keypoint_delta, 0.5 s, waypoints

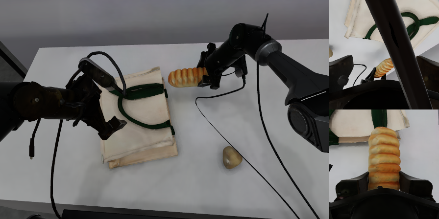R 43 605 488, -47 86 20, 1 -22 97, 53. L -194 460 296, 28 86 43, -62 -18 77, 99. Camera 733, -11 85 52, 99 13 0

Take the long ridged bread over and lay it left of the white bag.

R457460461503498491482500475 L534518559520529467479508437
